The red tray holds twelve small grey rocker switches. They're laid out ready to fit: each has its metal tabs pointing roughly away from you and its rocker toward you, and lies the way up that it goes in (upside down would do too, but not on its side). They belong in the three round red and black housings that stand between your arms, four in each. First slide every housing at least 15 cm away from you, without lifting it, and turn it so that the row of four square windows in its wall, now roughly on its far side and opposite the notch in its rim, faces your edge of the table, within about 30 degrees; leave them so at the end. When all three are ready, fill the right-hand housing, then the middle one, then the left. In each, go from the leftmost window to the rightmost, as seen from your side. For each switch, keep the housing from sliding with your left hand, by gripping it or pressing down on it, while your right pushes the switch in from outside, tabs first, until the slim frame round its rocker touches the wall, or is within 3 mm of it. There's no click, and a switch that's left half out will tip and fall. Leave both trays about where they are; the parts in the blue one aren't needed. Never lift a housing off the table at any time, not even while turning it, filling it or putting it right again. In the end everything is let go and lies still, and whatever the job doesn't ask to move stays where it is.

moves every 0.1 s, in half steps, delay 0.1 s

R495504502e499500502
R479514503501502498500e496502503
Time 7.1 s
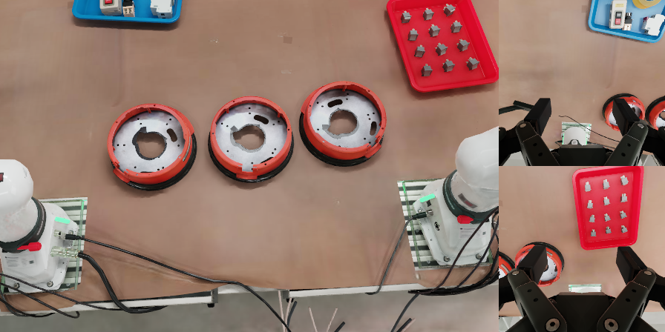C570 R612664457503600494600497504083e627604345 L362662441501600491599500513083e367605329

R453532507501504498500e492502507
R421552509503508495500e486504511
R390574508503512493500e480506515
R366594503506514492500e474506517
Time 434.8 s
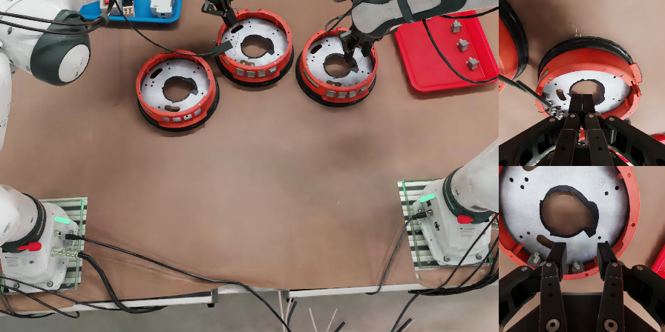C570 R576745422503600495594499534038e620604343 L485743444535591479552500585000e408637359

R578492550 L420482416492532489500
R577496552496502500500 L417482417492534489500
R575500553 L417482419491534491500
R575504553494502499500 L418484422493534492500
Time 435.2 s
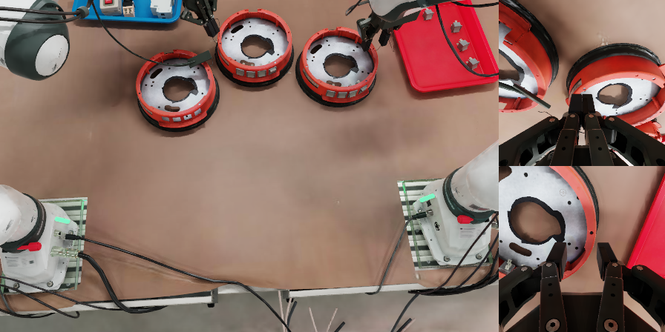C570 R588744431503600495595499531038e622605345 L472743435533590471564501577000e403630356

R574506555493502501500 L419484422493532492500
R576506555493502501500 L421484423493532490500
R572506554492504503500 L421482423493532490500
R569504555492504503500 L429482429494530493500
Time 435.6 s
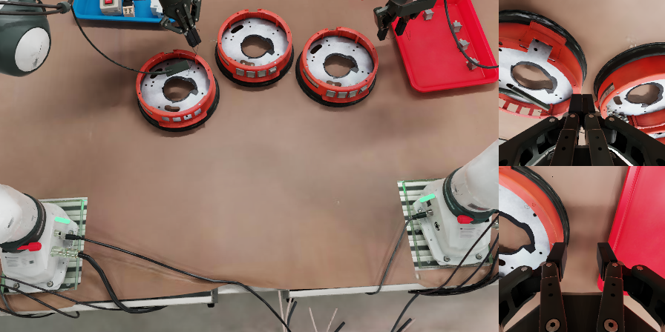C570 R601744440505600494596497529038e621606350 L460743427530589465574502567000e398625354

R568504554493504506500 L438484435494528493500
R563504554493504506500 L446484441494524493500
R561506553492504507500 L464498454496518494500
R560506555492504507500 L477512465496514494500
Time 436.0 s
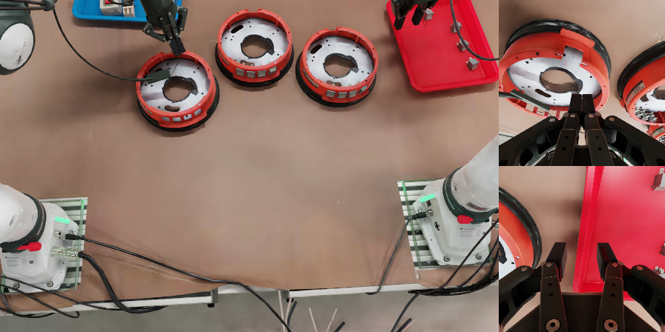C570 R613745449507600493596496526038e621609356 L451743421526588460581502559000e395622352

R559506554492504507500 L488522474498510495500
R560506557494506508500 L495516482498508495500
R560508557493506510500 L500510491501506494500
R560508557493506510500 L504502495501506494500
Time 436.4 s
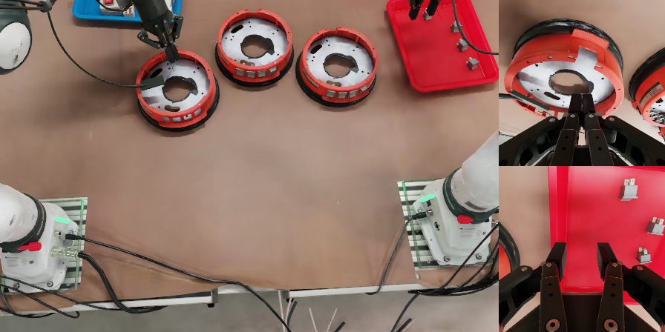C570 R625745457507599491597495523038e621612362 L449746418526587459582503557000e395621351

R559508558493504510500 L507500499501504494500
R555506557494504508500 L507498499501504494500
R535506543496502509500 L507498499501504494500
R523516535495502511500 L507498499500504496500
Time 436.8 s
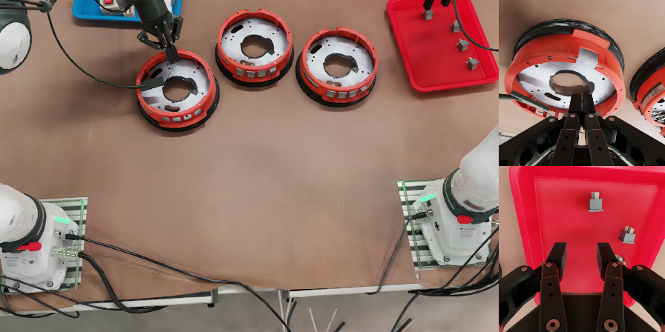C570 R636745465508599489598495521038e621616369 L449746418526587459583502556000e394621351

R514522526497502512500 L504498500
R511526523497502512500
R506522516497500512500
R498522510497500512500
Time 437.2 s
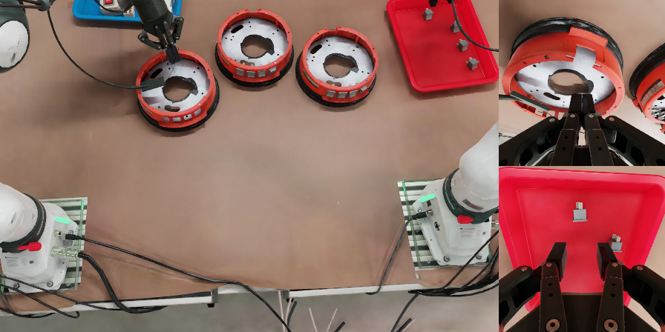C570 R640748469508599488598495520038e621620374 L449746417527587458583501555000e394621352

R491522505497500512500
R486522502499500513500
R484522501499500513500
R484522501499500513500
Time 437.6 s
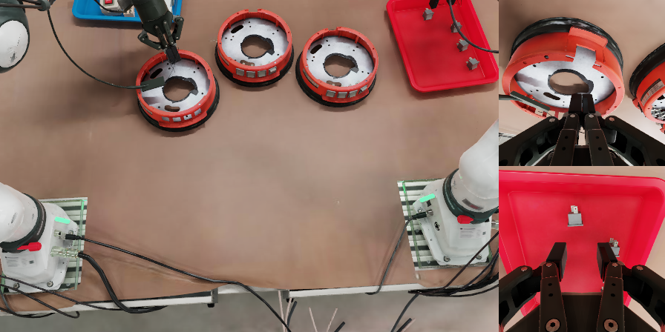C570 R641751469508599487598495519038e621622376 L449746417527587458583501555000e394621352

R486522502501498512500
R485520504501498512500
R484514506503500512500
R484510506503500512500
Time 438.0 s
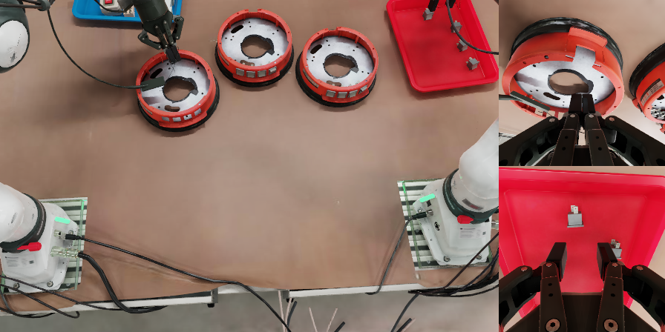C570 R641754469508599486598495520038e620623377 L449746418527587458583501555000e394621352

R484506506503500512500
R484504506503500512500
R484504506503500512500
R489504506502500510500
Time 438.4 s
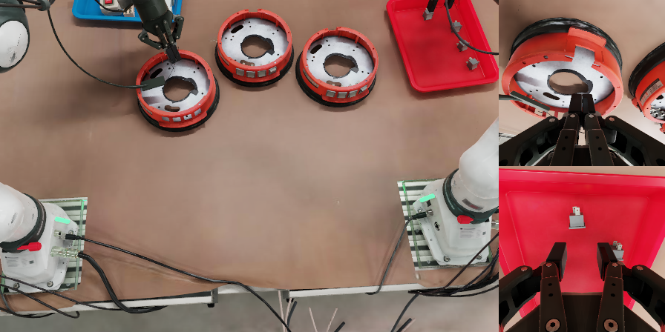C570 R640754469506599486598497520038e620623377 L449746418527587458583501555000e394621352

R492504503501500507500
R495502502
hold
hold
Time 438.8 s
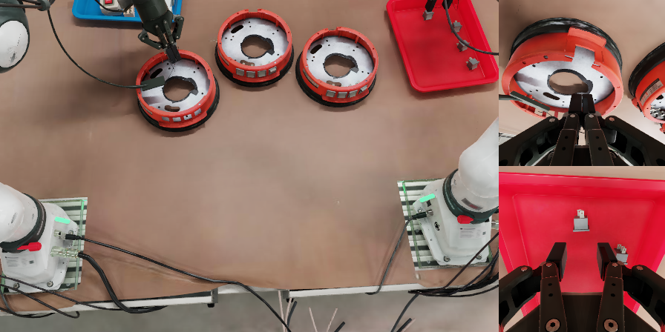C570 R639754470502599487598500519038e621623378 L449746418527587458583501555000e394621352

Re498500499
Re497500501
Re496500500
Re496500500
hold
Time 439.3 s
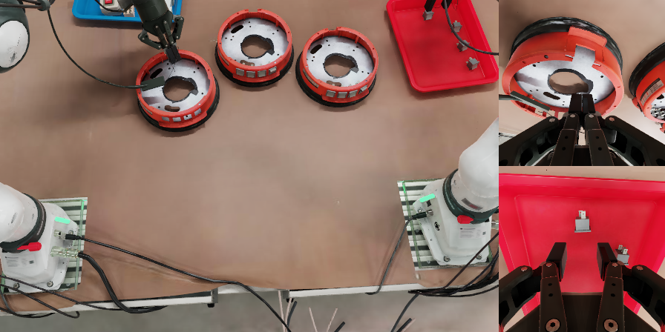C570 R639755470502599487598501519038e621623378 L449746418527587458583501555000e394621352

hold
hold
hold
hold
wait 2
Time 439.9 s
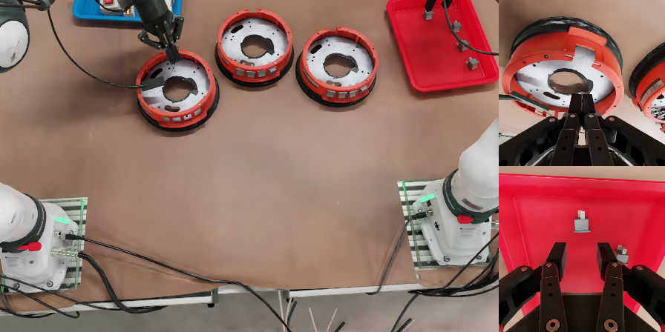C570 R639755470502599487598500520038e621623378 L449746418527587458583501555000e394621352

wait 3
R501514498
R502530496
R502542496
R503548499
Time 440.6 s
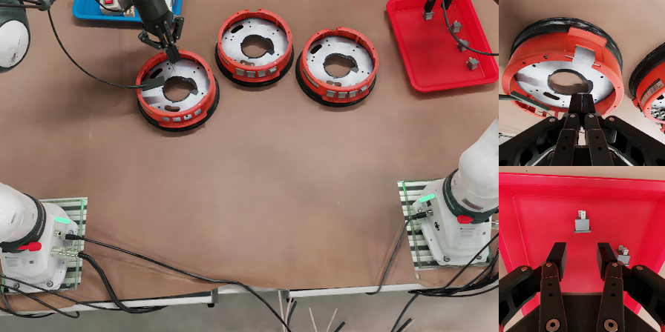C570 R639757469502599486598500519038e620624379 L449746418527587458583501555000e394621352

R502540501
R500534500
R497526501
R496520503
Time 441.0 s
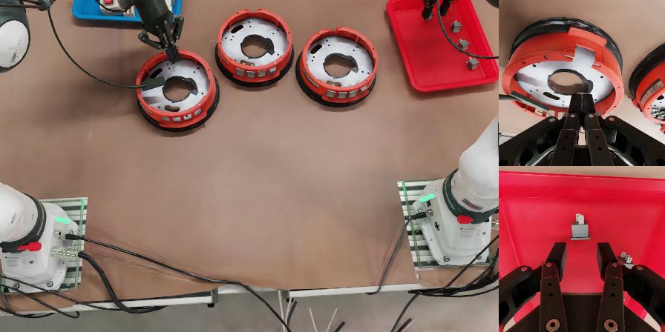C570 R640763469503599486598500519038e619627381 L449746418527587458583501555000e394621352

R495514502
R495514502
R495514502
R495516502
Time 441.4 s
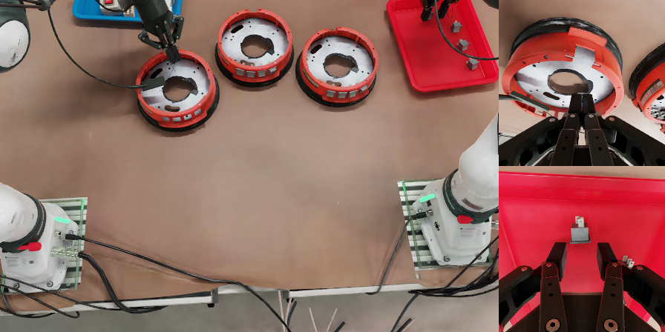C570 R639765469503599486598500519038e619628382 L449746418527587458583501555000e394621352

R496518503
R496514503
R496510503
R496506503
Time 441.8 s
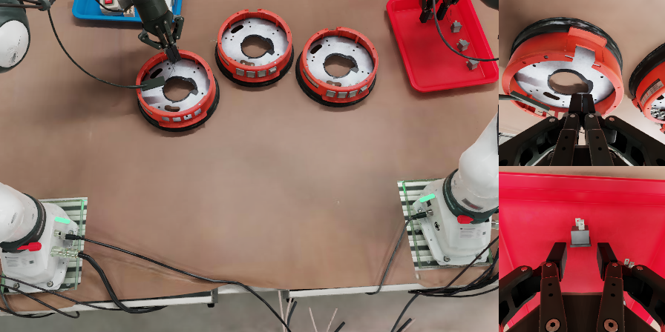C570 R640767469503599486598499519038e619628383 L449746418527587458583501555000e394621352

R496502503
R496502503
hold
hold
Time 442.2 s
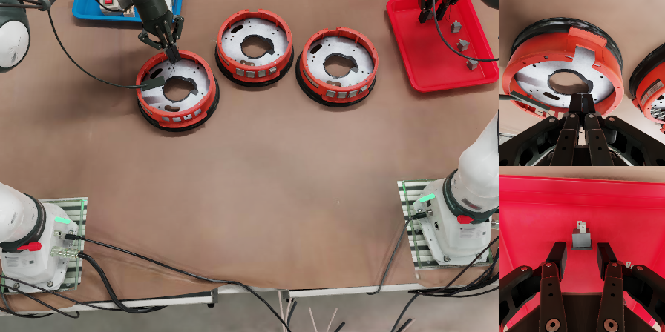C570 R639767470503599487598500520038e619629383 L449746418527587458583501555000e394621352

hold
hold
R499496497
R499496497
R499496497
R499496497
R499496497
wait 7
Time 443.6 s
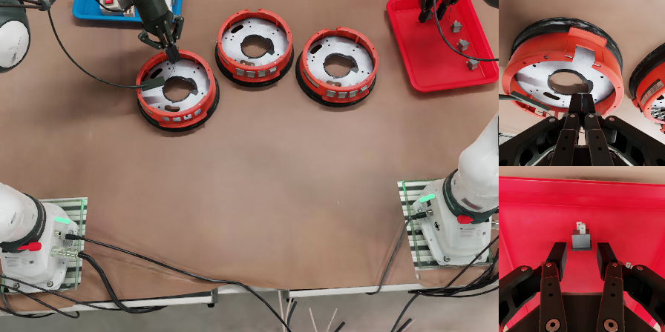C570 R639767470502599487598500519038e620629383 L449746418527587458583501555000e394621352

R500500496
R500500496
R500502496
R500500496
R501500498500500500462
R499500502500498500462
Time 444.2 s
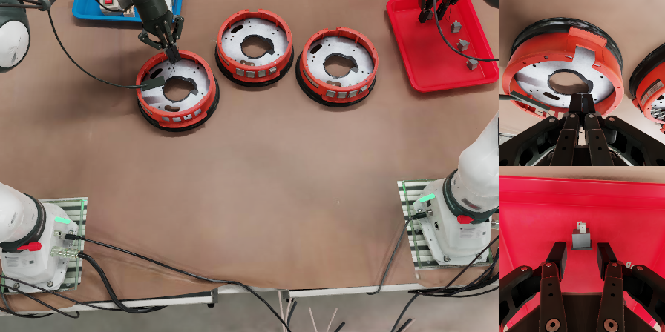C570 R639767470502599487598500519037e620628383 L449746418527587458583501555000e394621352

R501498503500498500463
R501500503500500500476
R501500503500500500476
R501500503500500500476
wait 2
R501484503 L500516500
R501468503 L500532500
R502446501 L500544500
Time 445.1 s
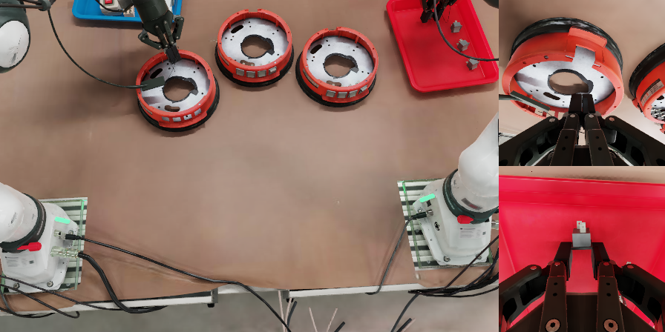C570 R639766470502599488598501520024e620627382 L449747417526587458583502555000e394622352

R502430496 L502554501
R503414493 L502552505
R504404491 L506546507
R491408478496500494490 L507538508504500495500
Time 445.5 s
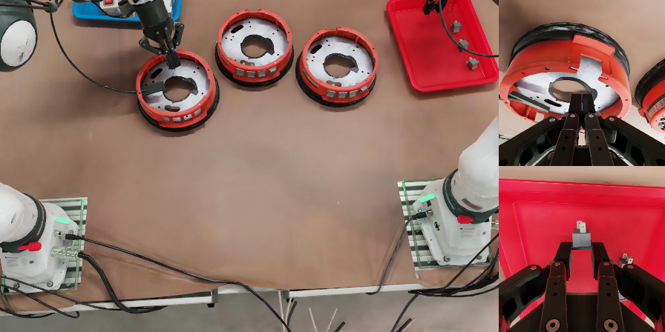C570 R638755471500599488598503520024e621623378 L448753417525587457583504556000e396624354

R475418468496502494490 L512532508505500494500
R454446452499506493490 L512526508505500494500
R440470439499506493490 L514522507503500493500
R437488433499508493490 L514518507503500493500
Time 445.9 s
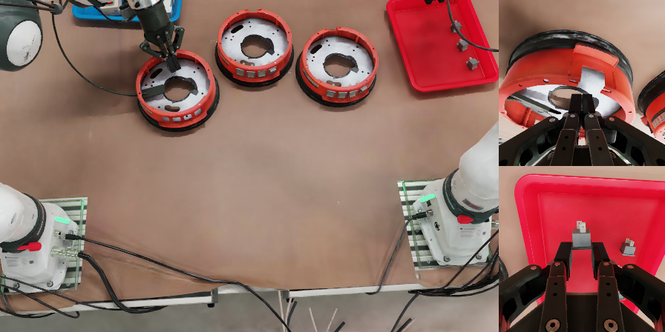C570 R629745465500599488598503519024e620617370 L447757417524587457583505556000e396625355

R437496433499508493490 L514516507504500491500
R437498437503508495490 L516516508504500491500
R439498442503508495490 L516516508504500491500
R438496444505508494490 L517516506504500491500
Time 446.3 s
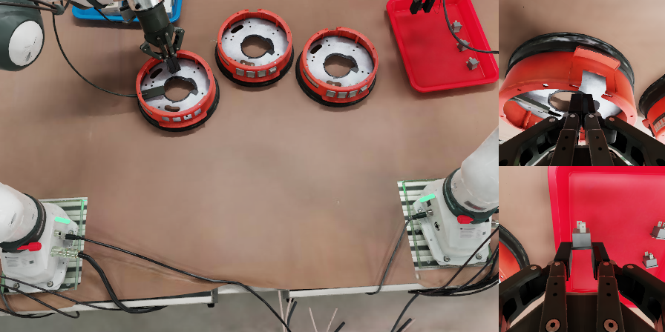C570 R619745457499599487599503517024e619613364 L447758417524587457583505555000e397626356

R436494443505508494490 L517516506504500491500
R435494445505506494490 L517516506504500491500
R433492444504506495490 L517516506502500490500
R434492447506508496490 L518516504502500490500
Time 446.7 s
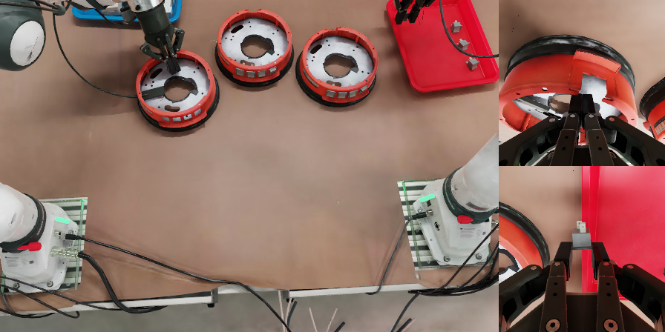C570 R605745447500599487599502514024e619610357 L447759417523587457583505555000e397626356

R435492450506508496490 L517516506502500490500
R435494450507508494490 L519516507504498491500
R435494450507508494490 L519516507504498491500
R435494450506508496490 L519518507504498491500
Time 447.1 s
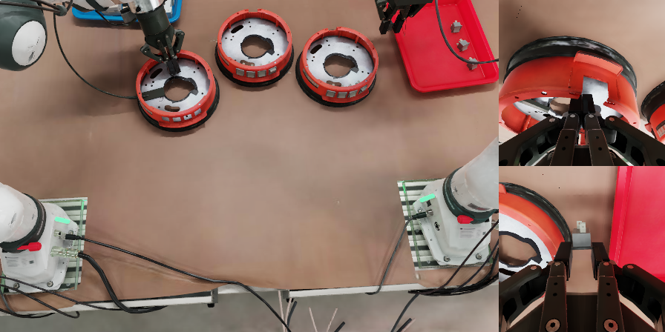C570 R595745440499599488599502512024e619608353 L447760417524587457583505555000e397627357

R435494450506508496490 L519518507502500492500
R434492452506508496490 L520520505502500492500
R435492454506508496490 L519520507502500490500
R434492453506508496490 L519518507504500491500
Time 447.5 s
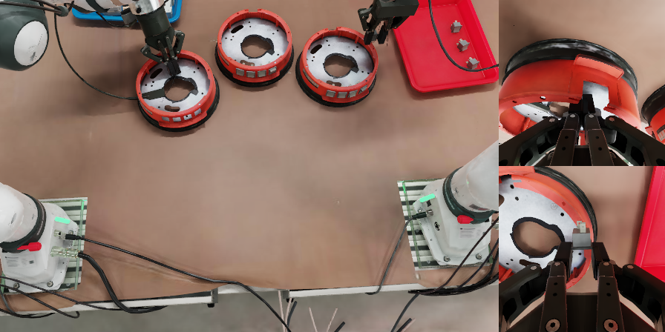C570 R583745431499599488600502509024e618606348 L447761417523587457583505555000e397627357

R433494455507508494490 L519522507504500491500
R433494455507508494490 L519524507504498491500
R433494455506508496490 L519528507504498491500
R430494456506508496490 L519530507504498491500
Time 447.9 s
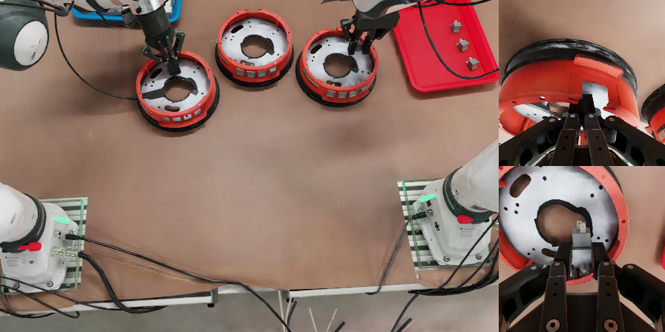C570 R570745421499599489600501507024e617605345 L447761417524587457583505555000e397627357

R434494458508508497490 L517534506503500493500
R432494457508510497490 L517536506503500493500
R430494456508510497490 L517540506503500493500
R430492456507508499490 L517542506503500493500
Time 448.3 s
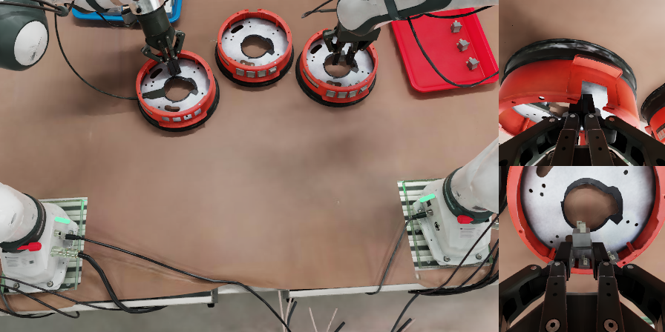C570 R560745414500599490600501504024e616605343 L447761417524587457583504555000e397627357

R429492458507508499490 L517546506503498493500
R427494457505508498490 L517548506503498493500
R427494459505510498490 L517552506503498493500
R425494458505510498490 L517554506503498493500
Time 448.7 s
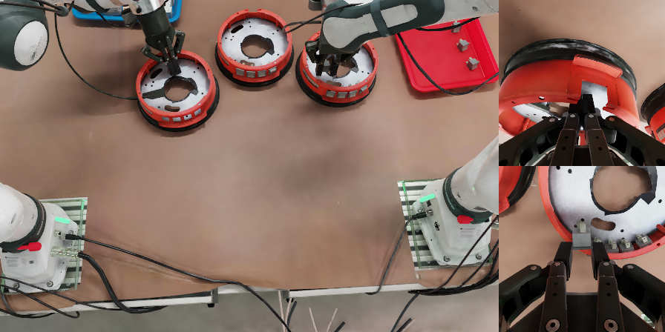C570 R549744405500600491600500502024e614605341 L447761417524587457583504555000e397627357

R421494461507510499490 L517558506503498493500
R420496463507510499490 L517560506503498493500
R417496465505510498490 L517562506503498493500
R414498466505508498490 L517566506503498493500
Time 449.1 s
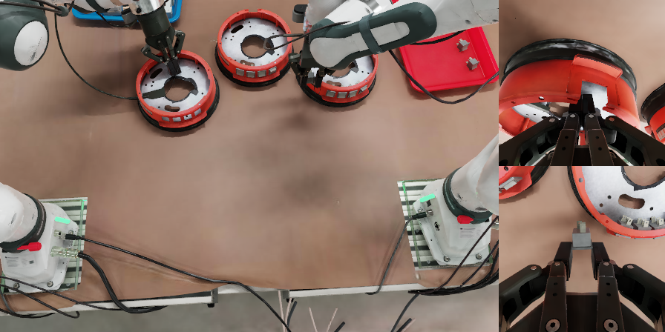C570 R538744396499600492600501499024e612605339 L447761417524587457583504555000e397627357

R413500468505508498490 L517568506503498493500
R411506469504508497490 L517568506503498493500
R409510468504510497490 L517568506503500493500
R408514470504510497490 L517568506503500493500
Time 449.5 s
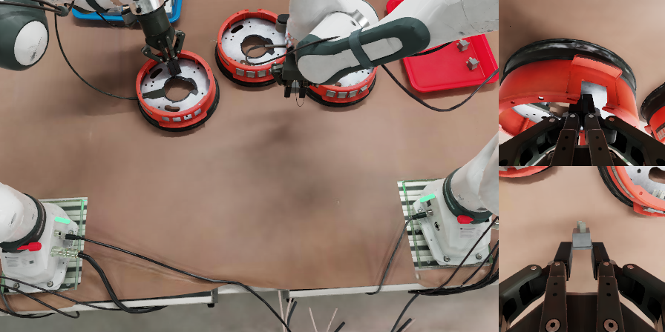C570 R527742387498600493600501497024e610605338 L447761417524587457583504555000e397627357

R404514470504510495490 L517568506503498493500
R400514473504510495490 L517568506503498493500
R399514475504508495490 L517568506503498495500
R398514477504508495490 L515568505503498495500
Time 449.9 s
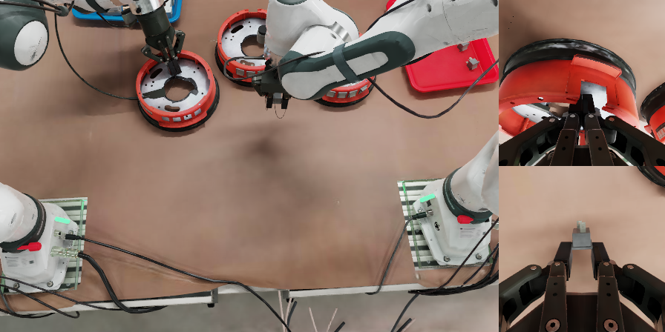C570 R513742379498600494600502494024e604607338 L447761417524587457584504555000e397627357

R399514479504508495490 L515568505503498495500
R401514480503510493490 L515568505503498495500
R400514482503510493490 L515568505503498495500
R397512485503510493490 L515568505503498495500
